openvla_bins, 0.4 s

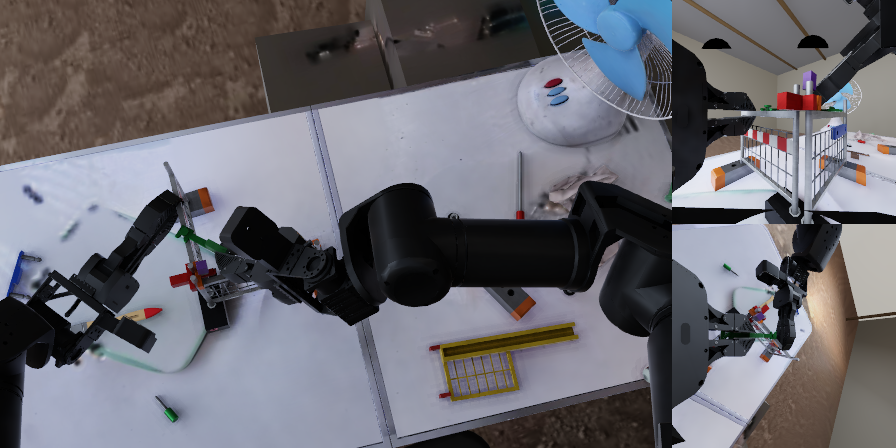R -149 42 985, -62 -7 78, 47 -83 30, 10. L -244 -31 1038, 55 -79 27, 1 33 94, 10. Camera 1112, 0 -34 -94

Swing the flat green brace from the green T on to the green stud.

129 128 126 128 128 128 59 128 128 128 128 128 128 0
